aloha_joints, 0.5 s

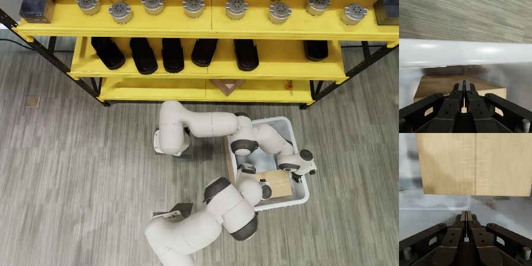R joints 37 46 -6 -126 44 166 -61, 428 -34 277, -8 6 -100, 10 -99 -7, 1. L joints -1 79 -20 -63 1 153 -56, 750 16 275, 17 -34 -92, 10 -93 37, 2. Camera 125 4 1648, 0 23 -97, 100 -2 0
[-0.018, 1.379, -0.356, -1.106, 0.017, 2.678, -0.984, 0.02, 0.649, 0.794, -0.105, -2.203, 0.771, 2.901, -1.073, 0.02]

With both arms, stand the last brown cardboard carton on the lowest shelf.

[-0.058, 1.574, -0.364, -0.862, 0.017, 2.634, -0.960, 0.02, 0.602, 0.971, -0.064, -2.068, 0.770, 2.928, -1.098, 0.01]
